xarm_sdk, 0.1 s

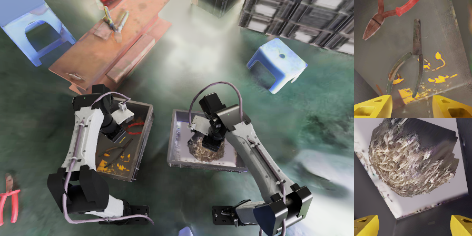R 284 -121 175, 10 -5 -99, 91 -41 11, 60. L 298 266 146, -7 -2 -100, -60 -80 6, 33. Camera 66 27 877, 39 -1 -92, 1 -100 1
right.set_servo_cartesian([283.7, -121.4, 174.8, 173.7, 0.0, 65.8])
right.set_gripper_position(544)
left.set_servo_cartesian([298.3, 266.0, 145.9, 176.6, 2.6, -37.3])
left.set_gripper_position(299)

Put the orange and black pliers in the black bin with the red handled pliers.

right.set_servo_cartesian([283.7, -120.0, 177.3, 173.4, -0.5, 66.2])
right.set_gripper_position(541)
left.set_servo_cartesian([299.5, 270.5, 168.7, 179.4, 0.3, -37.6])
left.set_gripper_position(304)
